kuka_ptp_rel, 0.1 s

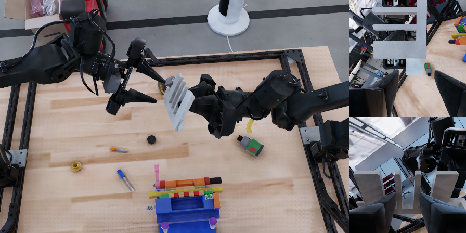R joints -9 78 36 57 -8 -143, 40 -44 337, 0 97 25, 83 14 -54, 31. L joints 28 91 70 -5 47 67, 98 10 289, -36 -88 -30, -54 46 -71, 47. Camera -271 -10 904, 44 -3 -90, -8 -100 -1

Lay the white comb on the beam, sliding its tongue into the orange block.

R: GRIP(0.0)
L: PTP_REL {A1 -0.57, A2 0.74, A3 0.40, A4 0.61, A5 -0.54, A6 -0.37}
L: GRIP(46.0)
